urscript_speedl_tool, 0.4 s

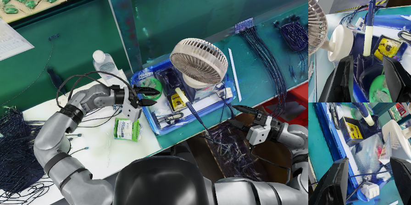R 255 589 109, -81 38 44, 8 -68 73, 49. L 4 576 163, 94 32 7, -23 79 -57, 35. Camera 720, 0 97 25, 100 0 0

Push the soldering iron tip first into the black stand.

speedl(in_tool([0.000, 0.000, 0.000, 0.00, 0.00, 0.00]), a=5) # right
rq_move(96) # right
speedl(in_tool([0.001, -0.002, -0.001, 0.00, 0.00, 0.00]), a=5) # left
rq_move(139) # left
